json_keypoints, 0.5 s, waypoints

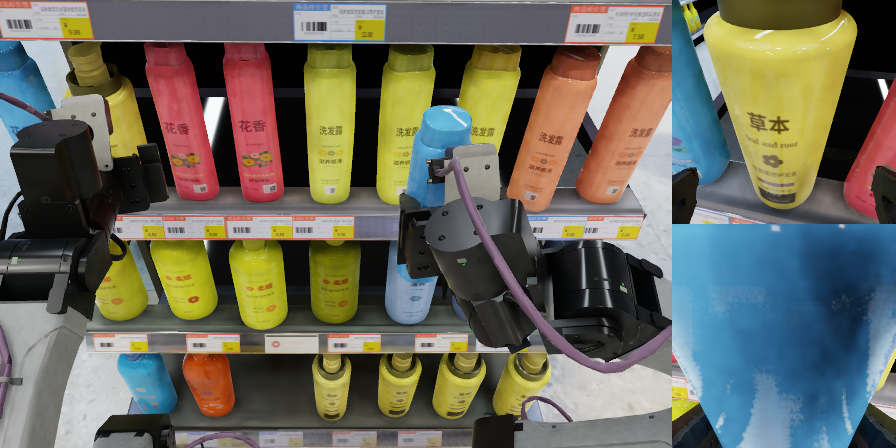R 181 -118 406, 96 17 -20, 17 -98 0, 58. L 265 267 391, 94 20 -27, 21 -98 1, 88. Camera -247 -8 810, 69 -1 -72, 0 -100 1
{"right": {"points": [65.5, -138.5, 429.7, 174.5, -79.8, 405.8, 187.9, -156.2, 405.5]}, "left": {"points": [152.3, 243.5, 423.8, 276.6, 214.4, 391.5, 254.0, 320.3, 390.6]}}

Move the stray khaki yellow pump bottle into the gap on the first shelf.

{"right": {"points": [65.5, -138.4, 429.6, 178.0, -99.7, 405.6, 184.4, -136.3, 405.5]}, "left": {"points": [216.8, 258.5, 428.9, 341.4, 227.2, 399.1, 320.2, 334.6, 398.8]}}
